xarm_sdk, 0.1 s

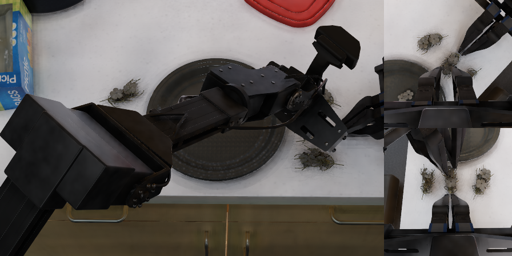R 455 -191 17, 1 74 -67, 100 -3 -1, 3. L 457 -136 42, 30 -34 -89, -75 -66 0, 18. Camera -1 -1 852, 48 5 -88, 3 -100 -4
right.set_servo_cartesian([454.8, -190.8, 17.4, -179.2, -48.0, 87.9])
right.set_gripper_position(40)
left.set_servo_cartesian([456.9, -136.3, 42.1, -179.8, -27.0, -48.8])
left.set_gripper_position(237)

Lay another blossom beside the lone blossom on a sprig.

right.set_servo_cartesian([455.1, -190.8, 17.6, -179.1, -48.0, 87.7])
right.set_gripper_position(0)
left.set_servo_cartesian([457.1, -136.2, 42.2, -179.8, -27.0, -48.8])
left.set_gripper_position(402)
